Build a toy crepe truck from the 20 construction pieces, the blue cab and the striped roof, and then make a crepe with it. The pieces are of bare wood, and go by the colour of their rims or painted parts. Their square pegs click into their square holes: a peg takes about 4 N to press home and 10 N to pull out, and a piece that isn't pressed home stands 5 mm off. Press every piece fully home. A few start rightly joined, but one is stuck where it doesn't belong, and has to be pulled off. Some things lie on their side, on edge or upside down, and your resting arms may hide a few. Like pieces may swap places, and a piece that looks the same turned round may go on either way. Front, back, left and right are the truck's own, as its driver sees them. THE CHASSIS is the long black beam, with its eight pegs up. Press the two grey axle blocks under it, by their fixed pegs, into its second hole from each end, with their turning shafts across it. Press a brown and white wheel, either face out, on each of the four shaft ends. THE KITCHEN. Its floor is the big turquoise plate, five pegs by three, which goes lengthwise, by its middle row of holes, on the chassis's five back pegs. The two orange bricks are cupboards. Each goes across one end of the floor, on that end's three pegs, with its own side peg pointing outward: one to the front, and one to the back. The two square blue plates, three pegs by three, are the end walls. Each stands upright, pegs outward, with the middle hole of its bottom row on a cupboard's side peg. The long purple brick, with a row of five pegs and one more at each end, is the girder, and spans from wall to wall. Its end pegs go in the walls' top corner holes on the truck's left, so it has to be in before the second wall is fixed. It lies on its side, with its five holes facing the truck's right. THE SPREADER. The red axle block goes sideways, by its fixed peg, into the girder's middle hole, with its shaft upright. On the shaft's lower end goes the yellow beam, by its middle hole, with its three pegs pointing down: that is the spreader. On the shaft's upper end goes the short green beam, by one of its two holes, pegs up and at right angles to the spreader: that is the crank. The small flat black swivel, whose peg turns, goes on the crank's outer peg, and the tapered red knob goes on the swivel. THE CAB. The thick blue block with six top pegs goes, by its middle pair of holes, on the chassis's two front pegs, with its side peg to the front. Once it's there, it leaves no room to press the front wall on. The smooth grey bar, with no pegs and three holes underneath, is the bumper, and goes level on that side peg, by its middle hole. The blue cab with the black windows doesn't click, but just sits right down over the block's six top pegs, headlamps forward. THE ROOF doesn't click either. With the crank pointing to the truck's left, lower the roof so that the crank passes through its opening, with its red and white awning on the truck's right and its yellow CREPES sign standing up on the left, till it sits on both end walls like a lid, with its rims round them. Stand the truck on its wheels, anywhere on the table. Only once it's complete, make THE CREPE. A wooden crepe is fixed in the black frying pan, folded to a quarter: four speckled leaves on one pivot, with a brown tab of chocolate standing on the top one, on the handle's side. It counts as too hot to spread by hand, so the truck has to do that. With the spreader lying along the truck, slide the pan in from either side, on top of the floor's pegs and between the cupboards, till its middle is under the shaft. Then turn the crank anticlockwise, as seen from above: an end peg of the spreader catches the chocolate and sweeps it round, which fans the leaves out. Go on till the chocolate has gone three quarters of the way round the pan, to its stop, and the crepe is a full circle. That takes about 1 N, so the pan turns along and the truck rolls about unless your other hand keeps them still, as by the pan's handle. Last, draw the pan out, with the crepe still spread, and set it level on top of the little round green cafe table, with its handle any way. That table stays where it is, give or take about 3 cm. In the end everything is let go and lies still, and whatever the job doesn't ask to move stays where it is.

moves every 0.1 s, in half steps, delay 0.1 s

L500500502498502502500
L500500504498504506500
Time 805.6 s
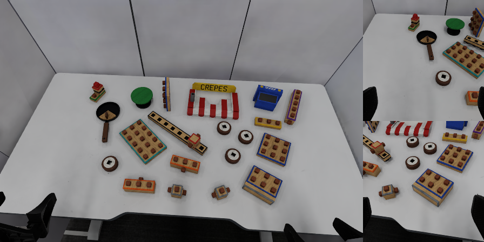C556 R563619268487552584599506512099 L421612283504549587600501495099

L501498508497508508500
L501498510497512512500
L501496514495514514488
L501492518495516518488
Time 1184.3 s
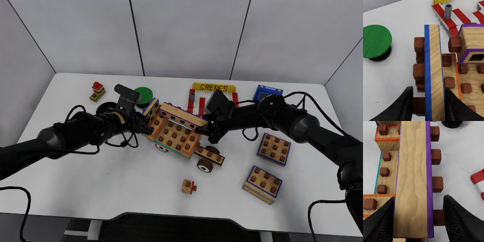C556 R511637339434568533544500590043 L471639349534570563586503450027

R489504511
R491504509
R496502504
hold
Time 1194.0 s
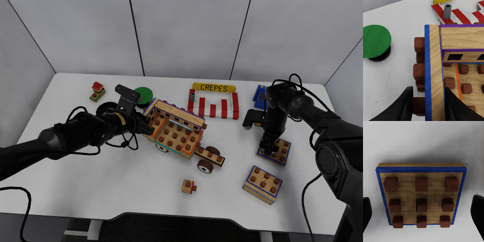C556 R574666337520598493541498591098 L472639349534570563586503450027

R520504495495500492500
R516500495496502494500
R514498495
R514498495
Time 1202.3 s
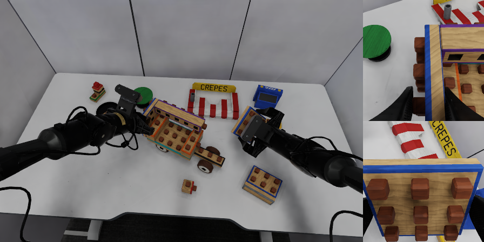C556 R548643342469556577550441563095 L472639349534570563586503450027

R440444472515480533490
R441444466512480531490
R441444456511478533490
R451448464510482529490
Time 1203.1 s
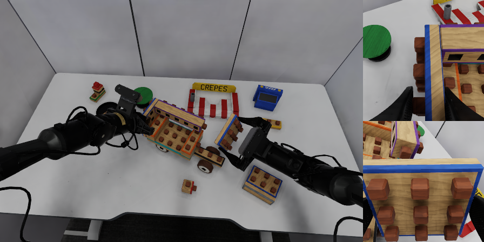C556 R530634328437537568553456573095 L472639349534570563586503450027

R456446443504478532490
R462450451504482528490
R462458455498480530490
R463466457492478533490
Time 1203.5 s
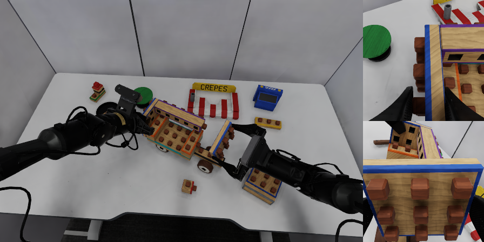C556 R524630320425528560551465579095 L472639349534570563586503450027

R469496484484482531490
R479526512478488526490
R490530527481494517490
R495524535487498513490
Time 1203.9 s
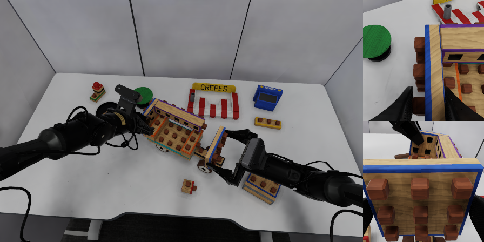C556 R520633317417523550547482586095 L472639349534570563586503450027

R492518533493498511490
R492514531495498510490
R490508529497500508490
R488500525499500508490
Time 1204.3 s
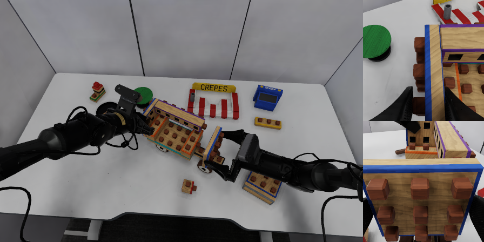C556 R519640321415525547547492588095 L472639349534570563586503450027

R488494521500500506490
R488490521500500506490
R483488519502500506490
R483488519502502506490
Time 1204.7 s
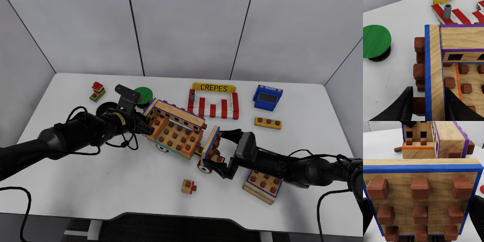C556 R518643324415525546547495588095 L472639349534570563586503450027

R481488519502502506490
R485488517
R489488515
R495484512
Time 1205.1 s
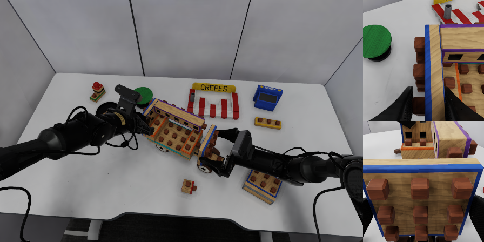C556 R516644325415525546547497588095 L472639349534570563586503450027

R497482510504502504490
R497482510506502502490
R497482510506502502490
R497484508
R496486506
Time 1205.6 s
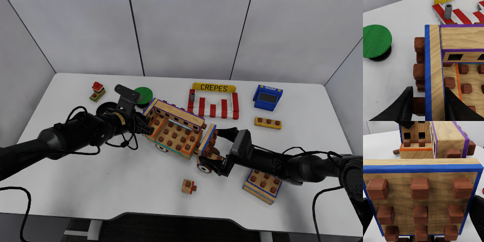C556 R516644326415524546547497588095 L472639349534570563587503450027

R496488504
R498488504
R498490502
R500494500
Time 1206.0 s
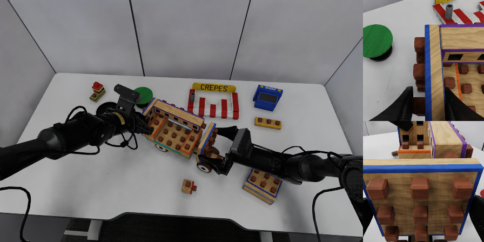C556 R516642327415523547548496588095 L471639349534570563587503450027

hold
R502502496
R500502496
R500502498
R502502498
hold
hold
R500502496
R500502496
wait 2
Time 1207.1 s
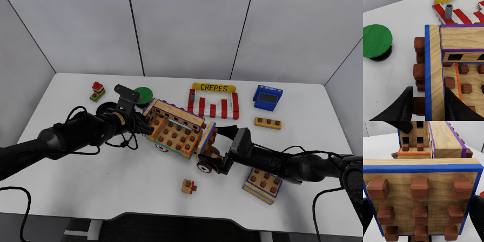C556 R515642327415523547548496588095 L471639349534570563587503450027

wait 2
R492500501
R486498503
R488498503
R492498507
R499500508
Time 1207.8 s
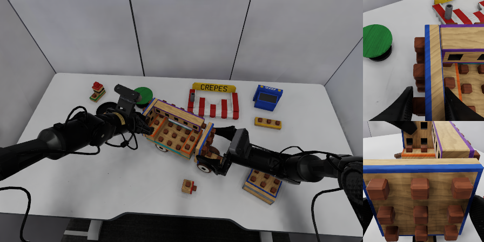C556 R514642326414523546546496589095 L471639349534570563587503450027

R501500510
R503500510
R503500510
R503500508
R502502506
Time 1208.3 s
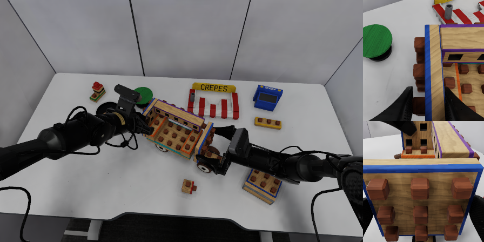C556 R514641326414522546547496588095 L471639349534570563587503450027

R500502504
hold
hold
hold
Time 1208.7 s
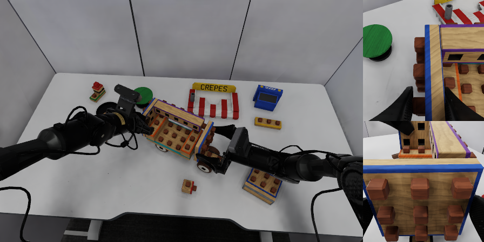C556 R514641327415523547547495588095 L471639349534570563587503450027

hold
R500502498
R500504498
hold
hold
hold
R500502496
R500502496
hold
hold
hold
R500502498
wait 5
R498500500
R498498500
hold
R496498502
R496498504
R494498504
R492498507
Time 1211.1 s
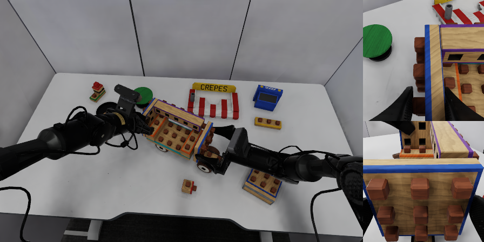C556 R513642327415523547547496588095 L471639349534570563587503450027

R493498509
R493498509
R495496508
R494496506
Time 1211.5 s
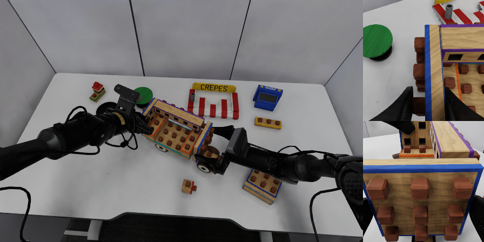C556 R513642327415523547548496588095 L471639349534570563587503450027

R494496506
R494496506
R494496506
R496496504
R498498502 L504500498
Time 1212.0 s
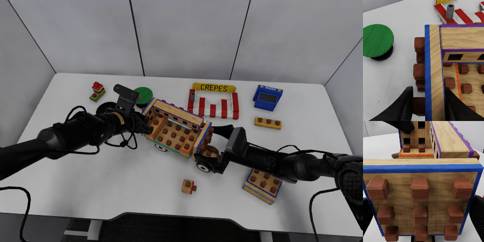C556 R512642327415523547548496588095 L471640349533570563587503451027

L506500498
L506500498
L506500498
L506500498
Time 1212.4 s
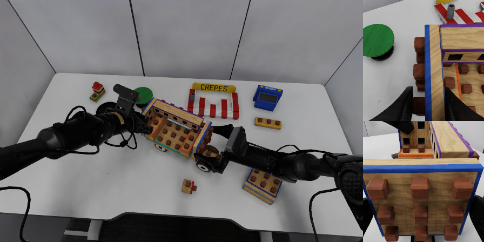C556 R512642327415523547548496588095 L471640349533570563587503451027

L504500498
R506498498 L504500498
R510498493 L504500498
R515498491 L504500498
R519498489
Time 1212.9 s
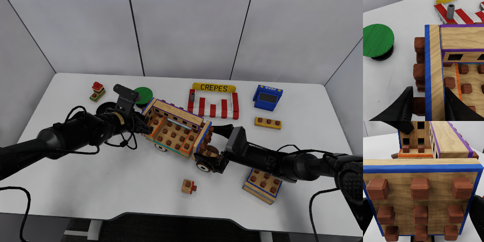C556 R513642328415523547548496588095 L471639349533570563587503451027

R511500489
R504500494 L492500505
R504502496 L492500505
R506502498 L492500505
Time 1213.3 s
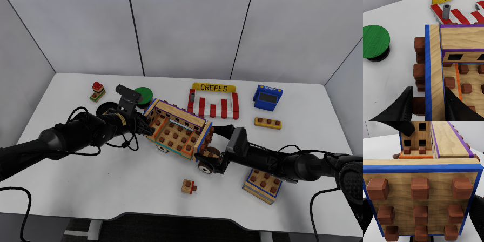C556 R513642327415523547547496588095 L472639348534570563586503449027

R506500498 L492502505
R506500498 L492500505
R506500498 L494500502
R506500498 L494500502
R506500498 L494500502
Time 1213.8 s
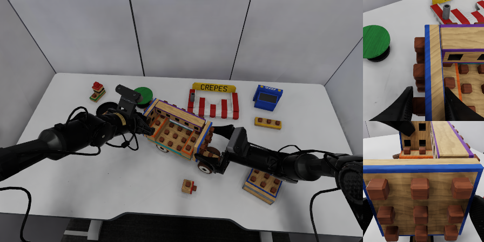C556 R513642327415523547547496588095 L472639348534570563586503449027

R506502498 L494500502
R504502496 L496500502
R504500496
R504500496
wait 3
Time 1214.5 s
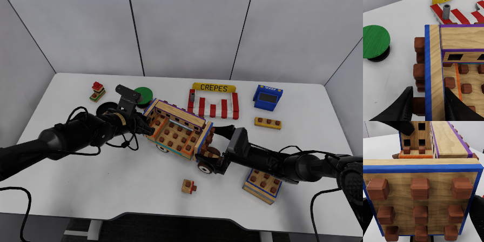C556 R513642327415523547548496588095 L472639348534570563586503449027

hold
R504500496
R510500493
R513500491
R512498495
R504498500
R498500504
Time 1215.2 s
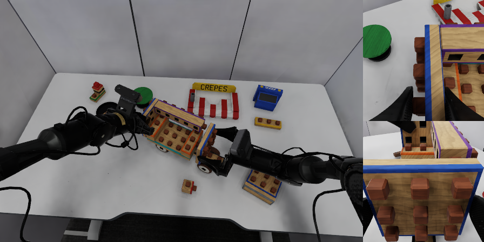C556 R515642325415524547547496588095 L472639349534570563586503450027

R496500504
R494500506
R494500506
R496500506
R496500506
R496500506
R497498508
R498500506
R500502506
hold
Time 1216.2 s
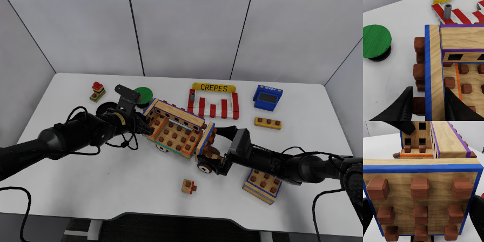C556 R515641326415523547547496588095 L472639349534570563586503450027

hold
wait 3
R498500502
R494500502
R496500502
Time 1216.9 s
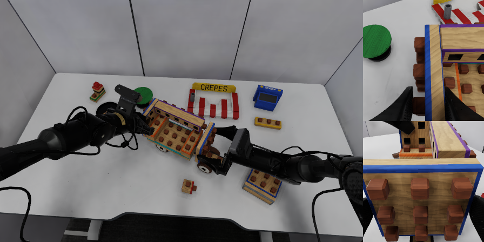C556 R514642326415523547547496588095 L472639349534570563586503450027

hold
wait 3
R498504500
hold
hold
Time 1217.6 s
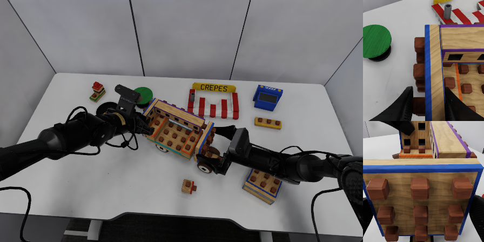C556 R514642326415523547547496588095 L472639349534570563586503450027

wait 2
R502498502
R504496502
R502498502
R498500500
R496500500
R496500502
R494500504
R492500505
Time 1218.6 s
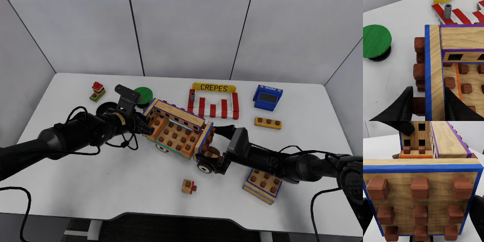C556 R514642327415523547547495588095 L472639349534570563586503450027

R492500505
R496498502
hold
hold
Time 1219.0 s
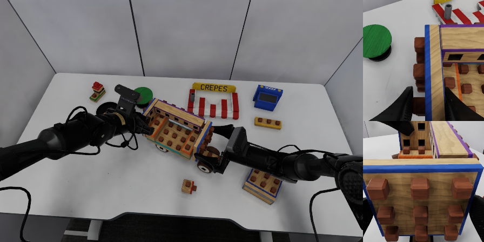C556 R513642327415523547547496588095 L472639349534570563587503450027

hold
R484488501502498504490 L516498495502502498490
R470476502505496508490 L531494490502506496490
R464468499507492512490 L543492485503508492490
R460456495511488515490 L557490480503512490490
R461458493511488513490 L557490480503512492490
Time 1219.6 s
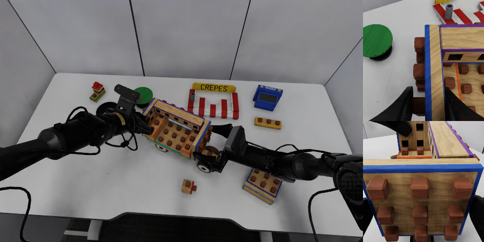C556 R512642328415523548548497587095 L471639349533570563587503451027

R465458491511488513490 L557490482505512492490
R467460490511490513490 L555488482505512492490
R467460490511490513490 L555490482505512492490
R475470492509492509490 L541492487504510494490
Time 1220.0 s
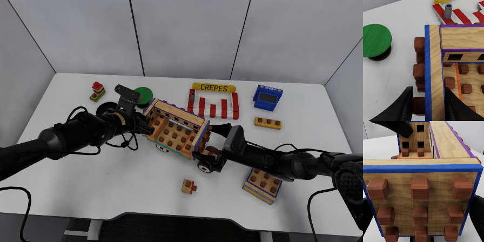C556 R511641328415523547548497588095 L472640349534570563587503450027

R481476493507494508490 L531494490504508496490
R486482495504494506490 L525494492504506498490
R488486495502496504490 L521496492504504498490
R490490497 L516496495
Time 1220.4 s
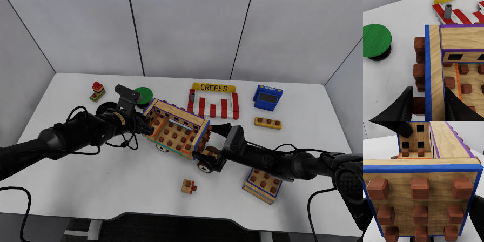C556 R511641328415523548548496588095 L472640349534570563587503450027

R494494496502498502490 L510498497502504500490
R496496498500498500490 L506498498
R500500498500500498490 L500500500502502502490
R500502500 L498500500
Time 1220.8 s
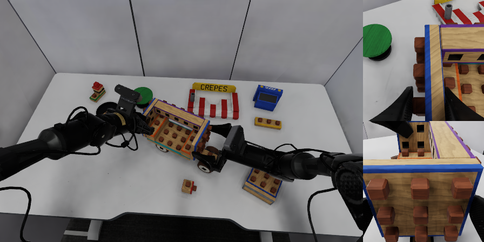C556 R511641328415523548548496588095 L472640349534570563587503450027

hold
hold
hold
hold
R500502500498500500514 L500500500500500500517
